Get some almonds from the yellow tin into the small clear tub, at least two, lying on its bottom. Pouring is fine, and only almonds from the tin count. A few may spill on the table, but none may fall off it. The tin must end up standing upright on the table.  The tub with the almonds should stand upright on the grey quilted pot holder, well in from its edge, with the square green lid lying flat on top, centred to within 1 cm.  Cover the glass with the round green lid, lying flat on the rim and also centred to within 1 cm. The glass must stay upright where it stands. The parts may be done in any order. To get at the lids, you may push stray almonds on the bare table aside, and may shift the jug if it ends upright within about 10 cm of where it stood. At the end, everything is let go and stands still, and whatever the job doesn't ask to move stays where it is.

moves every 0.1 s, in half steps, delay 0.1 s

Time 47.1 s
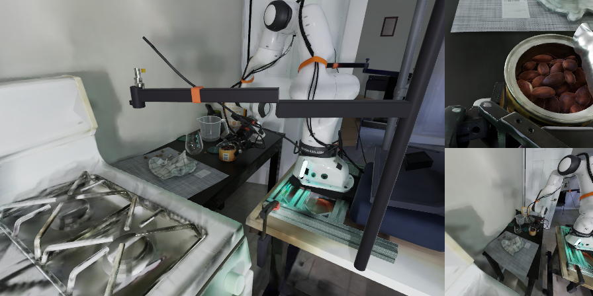C524 R503626521438554443432500574089e564479519

hold
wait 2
R500500502500502500481
R500500502500502500481
R500500502500502500484
R500500502500502500484
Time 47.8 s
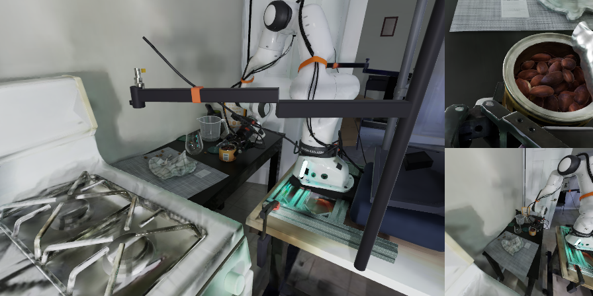C524 R503626521438554443433500574086e565478518

R500500502500500500484
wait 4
R502476502
R502452502
R513414522503502495490
R524378540505504493490
R548380580511510486490
R571394610514514479490
R586418628518516476490
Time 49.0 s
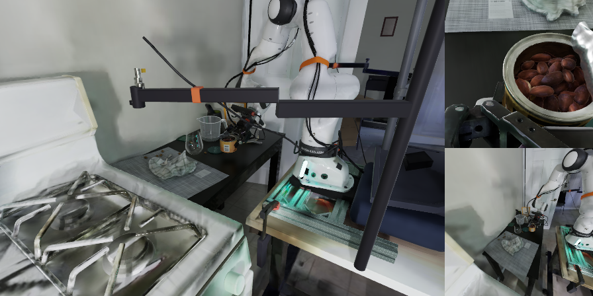C524 R507615534439562450436499577086e568472512

R590438637517516474490
R588456644517516472490
R586466648517518470490
R585476652517518470490
R584482655514518469490
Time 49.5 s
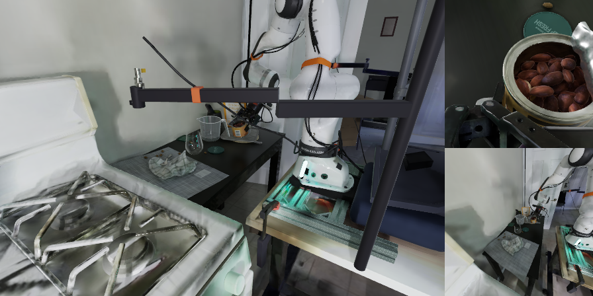C524 R523607563447578466444498583086e573468507

R584490659514518469490
R585498661514518469490
R579506652512516469490
R573510643509516472490
R556510609506512476490
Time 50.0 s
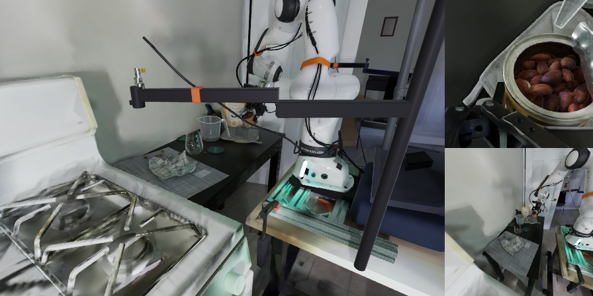C524 R538605592459589481454498589086e573471511

R543510583503508483490
R526508548500504488490
R515506524498502492490
R510502508499502494490
R509500502
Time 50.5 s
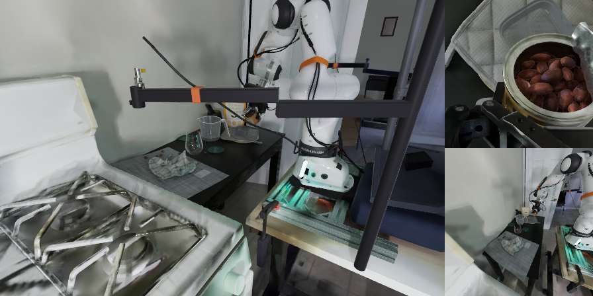C524 R542606603464592485457498590086e572475516

R510498500
R510498500
R512498500
R512498500
R512498500
R508498498
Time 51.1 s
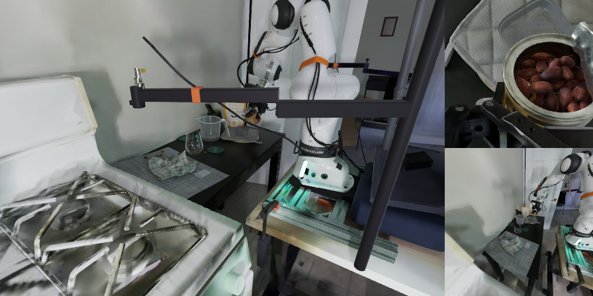C524 R543606603465593485457499590086e572475517

R504498497
hold
hold
hold
hold
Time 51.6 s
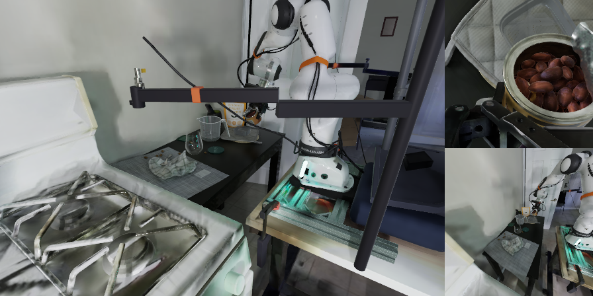C524 R543606603466593484457500591086e572475516

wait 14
R500498502501500496490
R502498502504500489490
R500500502510500478490
R499500504515500471490
R495502505520500466490
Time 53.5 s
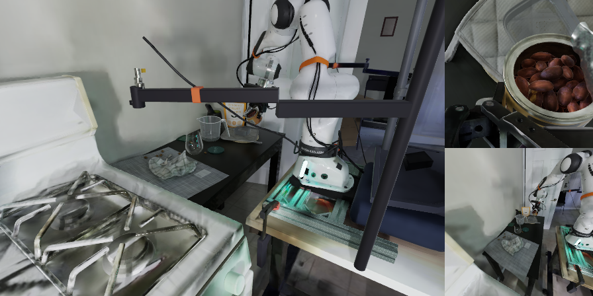C524 R544606603474596486456502590086e570474515

R496504499523502463490
R497508496523502461490
R499510494523502463490
R497508495523502463490
R497508495523500463490
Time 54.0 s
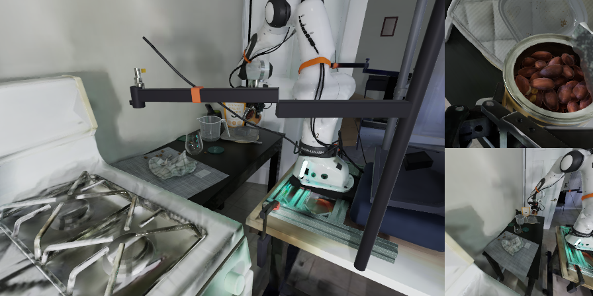C524 R544606604500600497457503590086e563473510

R495506495523500463490
R491504496524500465490
R487504496524498465490
R485506499524498465490
R484510501524498465490
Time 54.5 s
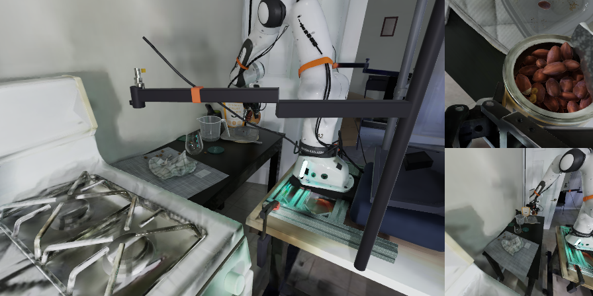C524 R543605602526596509458502591086e555473505

R484514501523496463490
R486516501520496466490
R487514498516498468490
R492512502510498480490
R493510507506498489490
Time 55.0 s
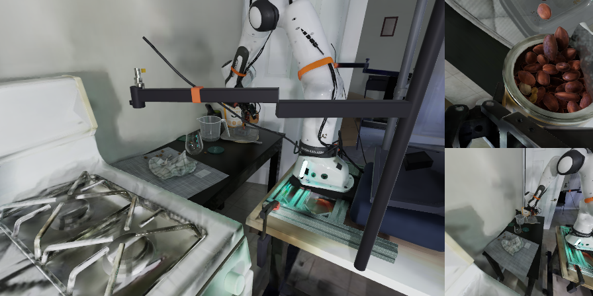C524 R542605600544587520458500591086e548475501

R496508511503498493490
R498506513
R496506511
R491508508
R491510506
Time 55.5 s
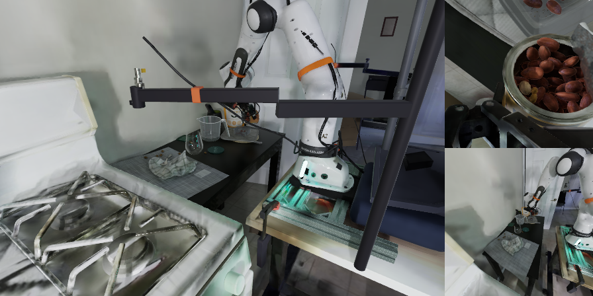C524 R542605601546586521459500591086e546475500

R491512506
R491510504
R491510504
R493508504
R493508504
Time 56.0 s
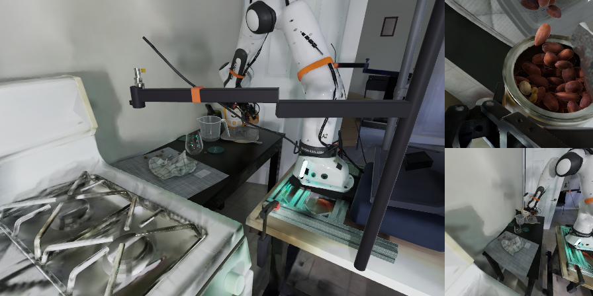C524 R542605602546586521458500591086e545476501

R492508502
R492508502
R492508502
R492508502
R492508502
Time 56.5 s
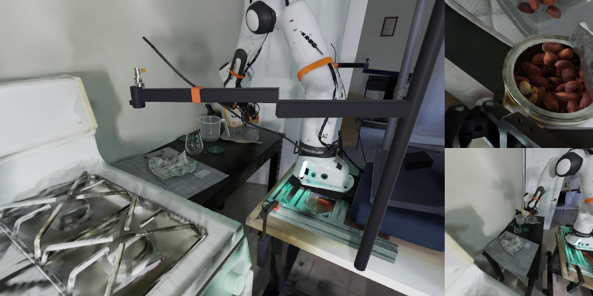C524 R542605602546586521458500591086e545476501

R493506504
R495504503
R496502503
hold
hold
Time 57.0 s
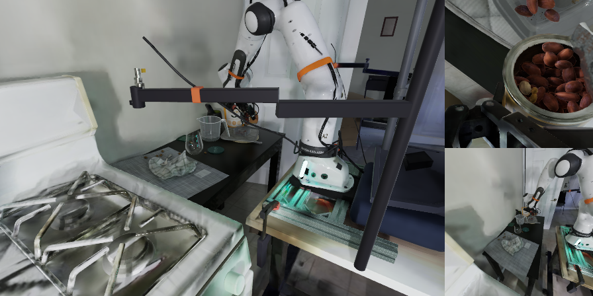C524 R541606602547586522458500591086e545477501

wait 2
R502502500496498509490
R504502501493498516490
R509504502485498529490
R509502502480498545490
R509498504476498554490
R509490502477498558490
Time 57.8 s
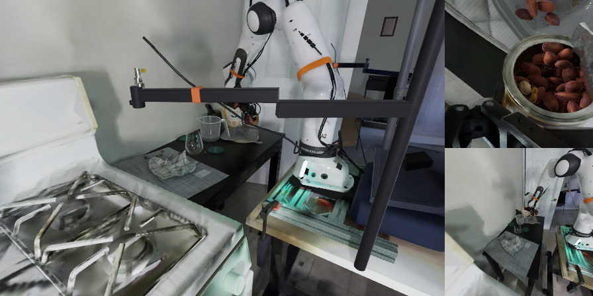C524 R543609603535593514458502591086e549476505

R506486499477498560490
R502484498479496559490
R497482496481496559490
R497480496481498557490
R490476482480498555490
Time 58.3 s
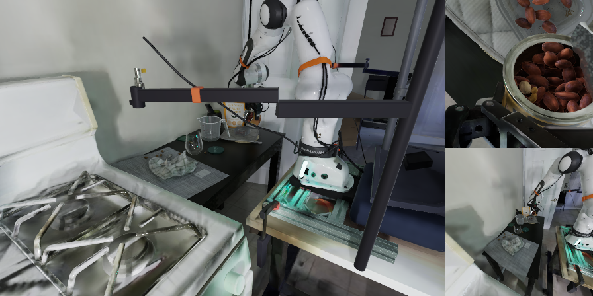C524 R544609603501600498458502591086e562473510

R484472471480496553490
R473474446485494546490
R465476425487492537490
R461478408490492531490
R470482418494494524490
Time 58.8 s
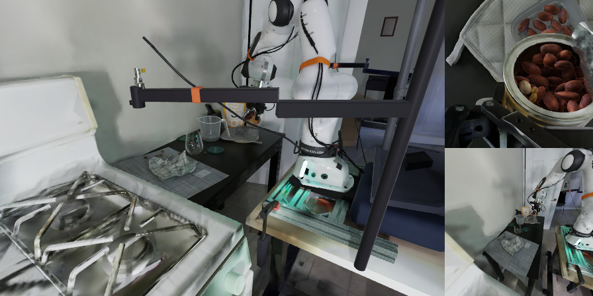C524 R540607596477596486454502589086e569472511

R473482414494496522490
R476480409492496524490
R476480401492496524490
R486480417494498522490
R485480415494498522490
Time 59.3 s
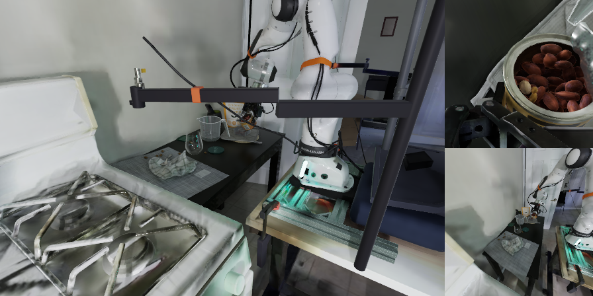C524 R533607581467592478450502586086e571468507

R483480412492498522490
R477482405492496524490
R484482422494498520490
R484482420494498520490
R481482416494498522490
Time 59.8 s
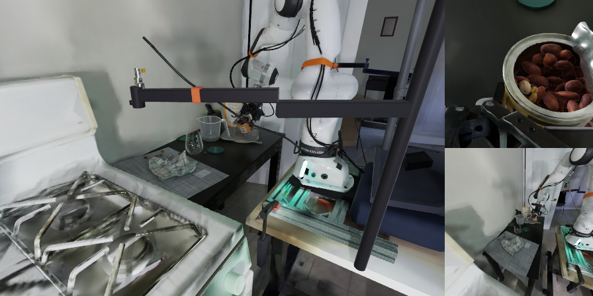C524 R527607566459586471446503584086e572466503

R477482407492498524490
R485484423494500520490
R484484422494500520490
R482486418492500520490
R478488411492498522490
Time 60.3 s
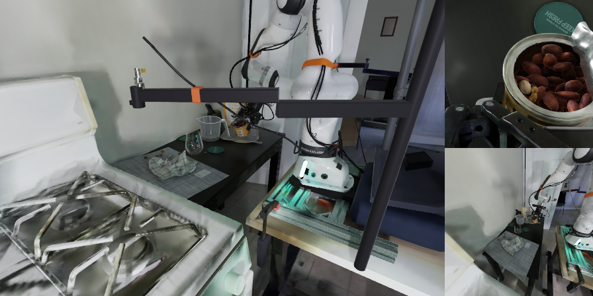C524 R522606552451579463442502582086e573464500

R486490427493500518490
R485496425493500518490
R483502424494500520490
R477506415492500520490
R484506432493500516490
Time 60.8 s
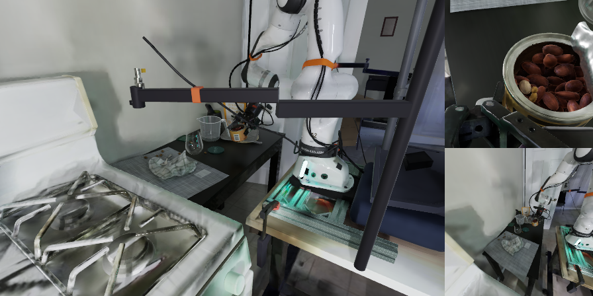C524 R516607537444570455439502579086e572464500

R484516432493500516490
R480524431491500516490
R477534423489500518490
R483534436491500514490
R484540438491500514490
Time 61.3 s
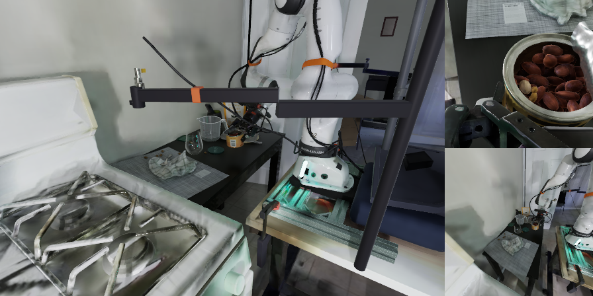C524 R512611523440561449436501577086e570466502

R482540442491500514490
R483538446492500512490
R490544461495502507490
R495546476497504505490
R498544488
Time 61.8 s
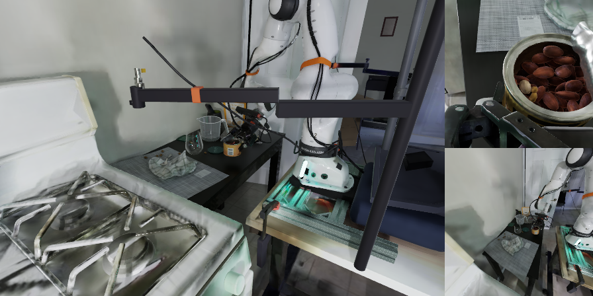C524 R509617513437554444434501575086e566470508

R500534498
R499532504
R499530506504506499490
R501530506504506499490
R503530505504504497490
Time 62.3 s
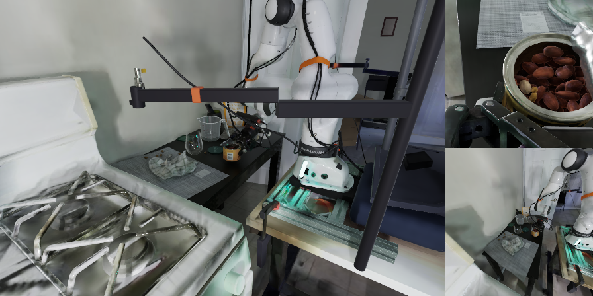C524 R508622512436552444434500575086e564474512

R503532505504504497490
R503534505504504497490
R503528505505506497490
R505524505505506497490
R505518505505506495490
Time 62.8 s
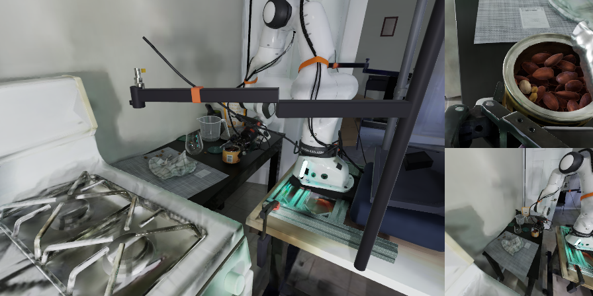C524 R508624512436552443434500575086e563476515

R507516505505504495490
R505514507505504495490
R507514505505504495490
R507514505505504495490
R507514503505504495490
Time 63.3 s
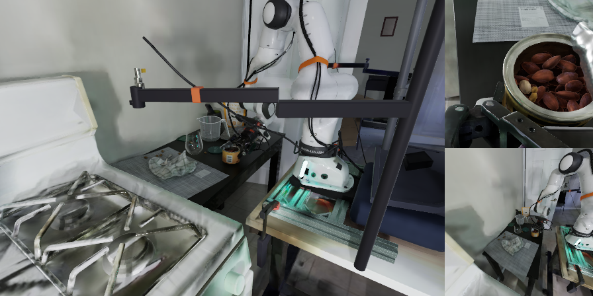C524 R508624512436552443434500575086e563477515

R507514503505504495490
R507514505505504495490
R509514504505504495490
R509514504505504495490
R509514504505504495490
R509514504505504495490
R509514504505504495490
R506512501503504495490
R505508497
R503504495
R503504495
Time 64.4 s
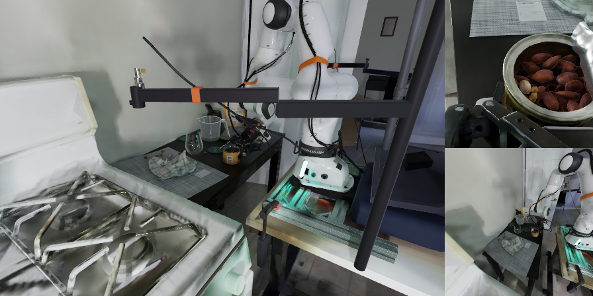C524 R508626514436554445435500576086e563477515

R505504495
R505504495500502498514
R505504495
R505504495
R505504495
R505504495
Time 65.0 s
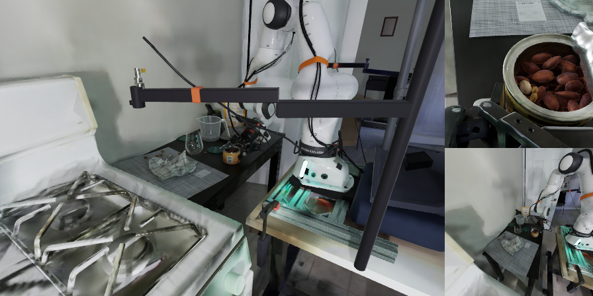C524 R508626513436554445435500576089e563477515

R503504495
R504502497
hold
hold
hold
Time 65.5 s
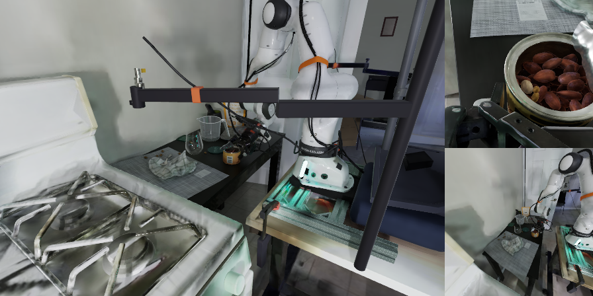C524 R508626513436554446436500577089e563476515

R514490509
R527478521
R543464534504498497500
R554448544505498497500
R551434563513502485500
R545426573521504471500
R511440577534508455500
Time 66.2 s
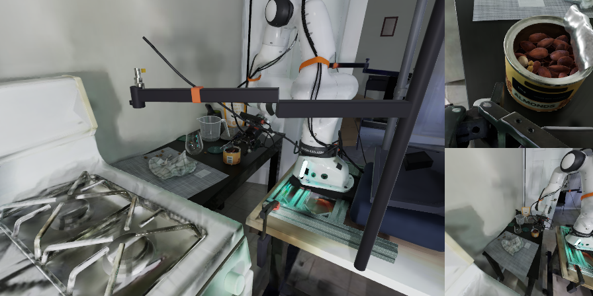C524 R516623523439561450436499576089e565472510

R476454576544510442500
R446470568546510436500
R431480563548510433500
R433488564546510436500
R453492552534510455500
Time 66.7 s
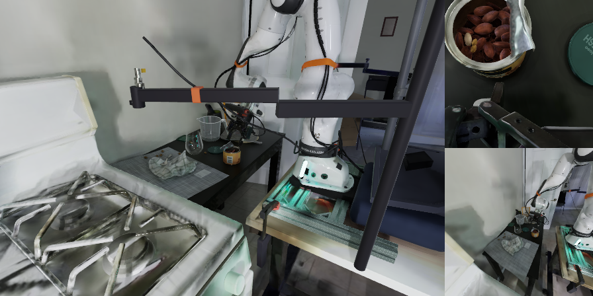C524 R509619537469592476439500579089e563465496

R458496557529512460500
R478500553520512469500
R477508562524512465500
R470514563527512460500
R473532550520510469500
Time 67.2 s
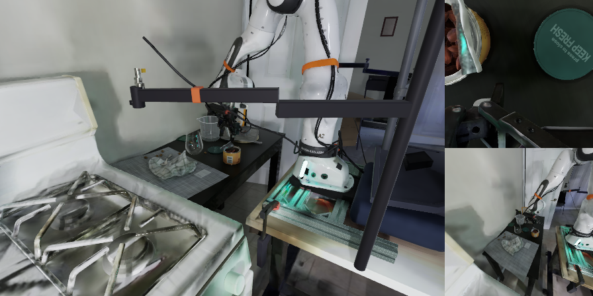C524 R502618545491599494442500582089e556466492

R477548537512506479500
R492554530506504489500
R502550530502504491500
R505540527503504493500
R502534522
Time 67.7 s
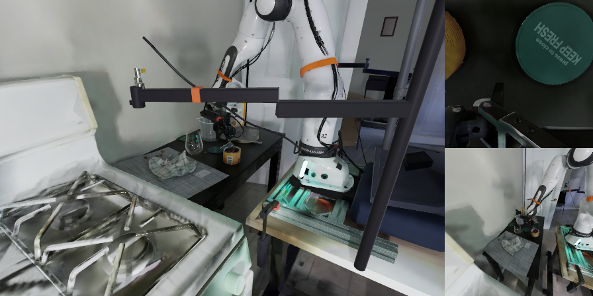C524 R499625547499600499444500583089e548470493

R502522520
R501514516
R501508514
R499504515
R499502515
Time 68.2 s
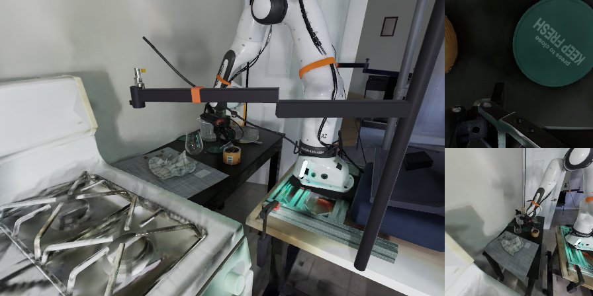C524 R499628548499600500444500583089e546472494

R500502512
R504504509
R504504509
R504504509
R504504509
R504502509
R504502509
R504502507
R505502507
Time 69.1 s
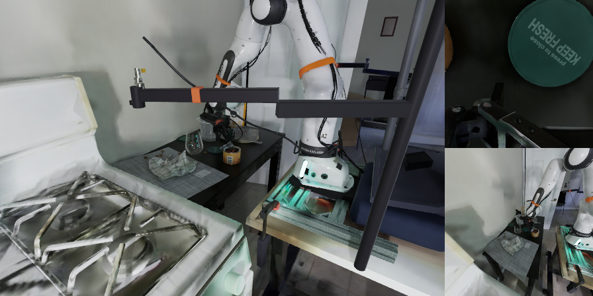C524 R499628549499600500445499583089e546473495

R505502507
R505502505
R505502505
R505500503
R505500503
R503500504
R503500504
R503500504
R505500503
R504500501
R504500501
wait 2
R500512498
R495530497
R495536497
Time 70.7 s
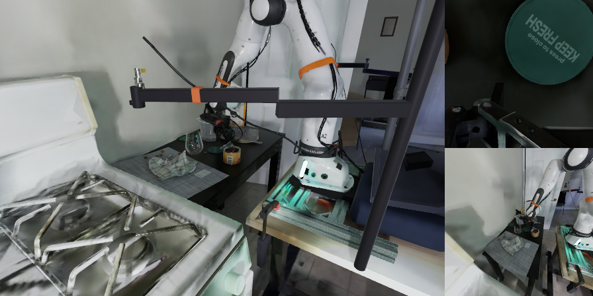C524 R499629549500600500445500583089e545474495

R493538497
R492534500
R490530500
R490524500
R490520500
